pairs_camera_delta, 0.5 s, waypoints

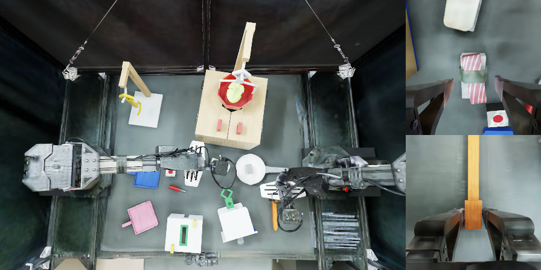R 276 241 826, 2 54 84, -100 1 2, 21. L -34 110 819, 2 16 99, -15 98 -16, 51. Camera 881, -2 -17 -98

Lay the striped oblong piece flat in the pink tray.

R: position x=+0 y=+0 z=+0 rotation rx=+0.0 ry=-0.1 rz=+0.0 grip=-21 | L: position x=-5 y=+5 z=+33 rotation rx=-0.1 ry=-0.9 rz=+0.7 grip=-1
